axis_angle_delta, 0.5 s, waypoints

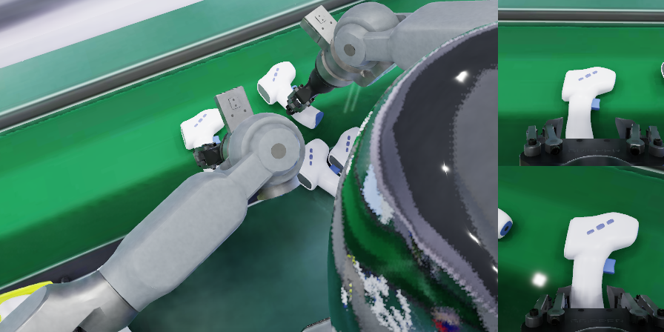R 628 -212 20, 36 16 -92, 40 -92 -1, 41. L 556 -36 70, 62 4 -78, 10 -99 3, 63. Camera -45 121 971, 51 -18 -84, -33 -94 0

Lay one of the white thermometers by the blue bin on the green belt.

right position: 1.2 -0.7 -0.7; rotation: -0.08 -1.00 0.05 0.7; gripper: 0.0
left position: -0.4 0.8 -1.3; rotation: 0.55 0.59 0.59 3.4; gripper: 6.2
